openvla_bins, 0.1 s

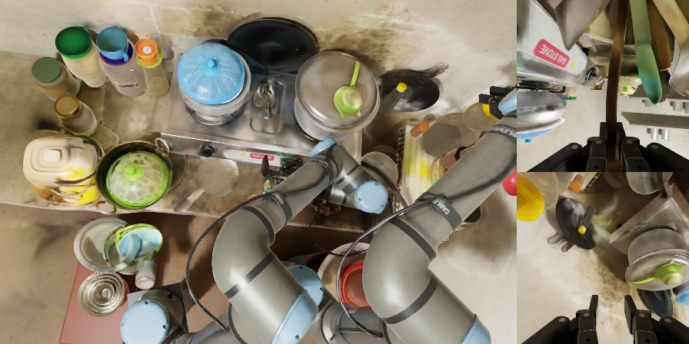R 540 -180 849, -42 -36 83, -83 53 -19, 33. L 33 8 1044, -96 -21 17, -24 94 -24, 13. Camera 1203, 11 -27 -96

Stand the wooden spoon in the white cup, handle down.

128 128 128 128 128 128 94 128 128 128 128 128 128 0
